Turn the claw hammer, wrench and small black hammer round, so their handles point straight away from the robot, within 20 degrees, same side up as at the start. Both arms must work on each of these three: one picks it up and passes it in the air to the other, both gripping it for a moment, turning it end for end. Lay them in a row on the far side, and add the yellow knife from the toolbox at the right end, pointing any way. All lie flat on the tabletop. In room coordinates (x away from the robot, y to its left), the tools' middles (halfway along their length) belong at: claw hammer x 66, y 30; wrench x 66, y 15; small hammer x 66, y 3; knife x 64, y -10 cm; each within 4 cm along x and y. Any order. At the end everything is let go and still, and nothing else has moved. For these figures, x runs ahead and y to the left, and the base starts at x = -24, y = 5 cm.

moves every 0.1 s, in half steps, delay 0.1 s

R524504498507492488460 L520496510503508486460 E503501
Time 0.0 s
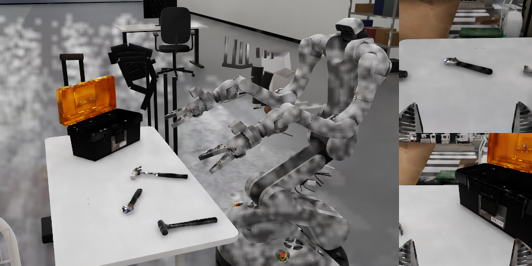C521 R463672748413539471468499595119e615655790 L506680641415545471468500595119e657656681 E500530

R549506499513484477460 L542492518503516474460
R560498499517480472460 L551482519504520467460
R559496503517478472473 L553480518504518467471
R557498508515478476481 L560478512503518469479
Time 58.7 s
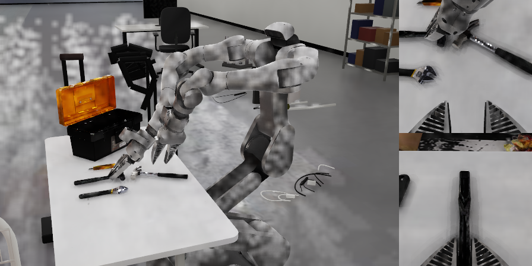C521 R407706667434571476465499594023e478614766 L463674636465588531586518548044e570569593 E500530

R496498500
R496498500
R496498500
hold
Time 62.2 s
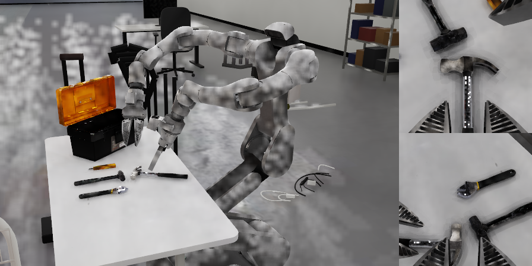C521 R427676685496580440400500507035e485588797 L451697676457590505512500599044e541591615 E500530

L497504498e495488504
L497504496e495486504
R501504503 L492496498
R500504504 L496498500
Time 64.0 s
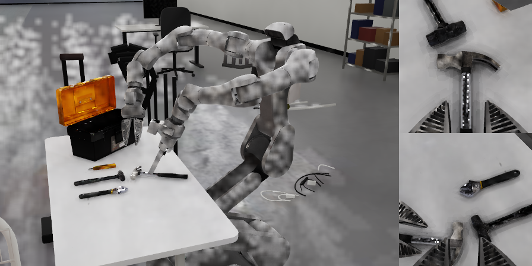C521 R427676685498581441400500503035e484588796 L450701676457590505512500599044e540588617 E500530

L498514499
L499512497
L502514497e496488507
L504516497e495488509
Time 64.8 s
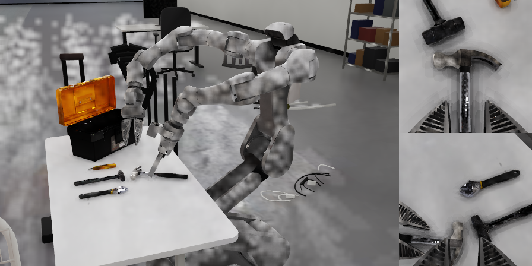C521 R427676685498581441400500503035e484588796 L450705676457590506513500599044e538587620 E500530

L501510498
L501510498e496490507
L501510498e495488509
L500500500
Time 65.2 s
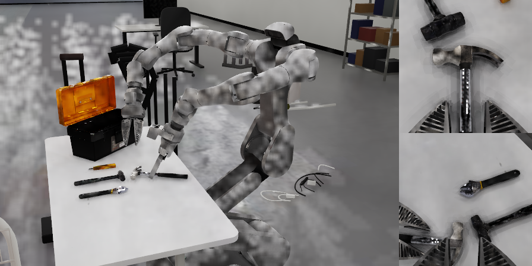C521 R427676685498581441400500503035e484588796 L450707676457590506513500599044e538587620 E500530

hold
L501498498
hold
L501500498500500500460
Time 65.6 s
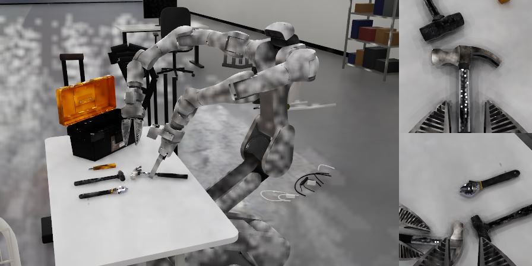C521 R427676685498581441400500503035e484588796 L450707677457590506513500599044e538586621 E500530

L501500498500500500460
L501500498500500500475
L501500498500500500489
L500500500500500500488
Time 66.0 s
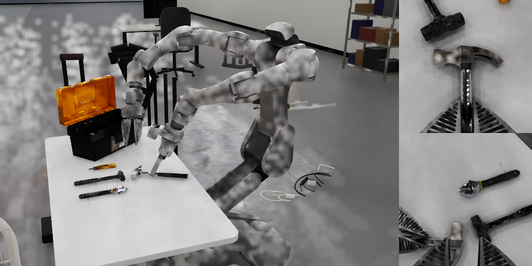C521 R427676685498581441400500503035e484588796 L450707676457590506513500599013e538585620 E500530

L500500500500500500488
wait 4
R514498483496494503500 L501474498
R528498465495488504500 L501446498
R536498460495486504500 L495428488499508502490
R534500459495484504500 L497430477496514503490
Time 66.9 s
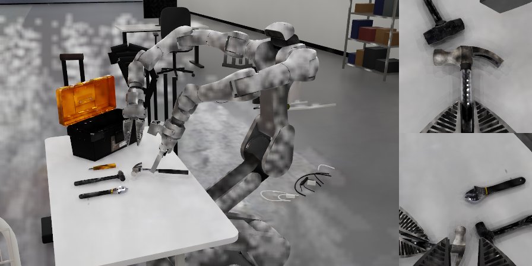C521 R431675681500579439400498499035e484588795 L451701676457590506513499599013e539582619 E500530

R533500461494484503500 L498446462496522503490
R534500464494484503500 L498456453495528504490
R533500466495482504500 L501468445494532503490
R530500466495482504500 L505476446494534503490
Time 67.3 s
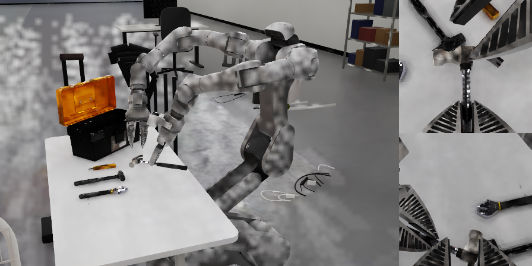C521 R436675674504577436401495488035e483589794 L451691670457589512530502596013e543574614 E500530

R529500468494482503500 L504480447493536505490
R525500471494484503500 L504482452493536505490
R522498473494484503500 L504482459494534503490
R522498473494482503500 L503482461494534503490
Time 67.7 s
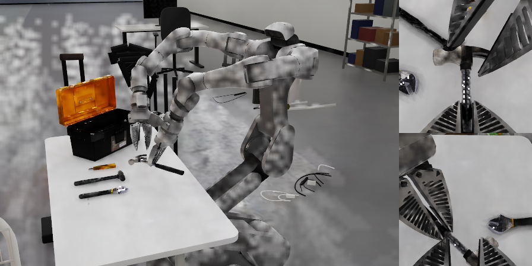C521 R442675669510574434403492476035e482590792 L452688661458589519553507584013e548569609 E500530

R519498474494482503510 L503484465494534503490
R518498476495482504510 L497482473495532504490
R511500483496488503506 L494484485497520505490
R510498485496490503500e498516492 L492486486497518505490e509498491
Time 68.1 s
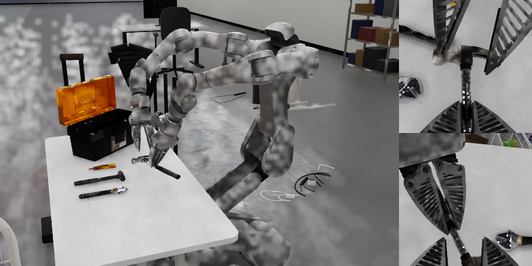C521 R445675665516572433407488466044e480591789 L453686655462589524571511570013e551565607 E500530

R510498487495488504500 L496490486496522503490
R512506491495488502500 L497490489498522503490
R507504495497494501500 L496492491498512503490
R508500490497492501500 L494490490498512503490
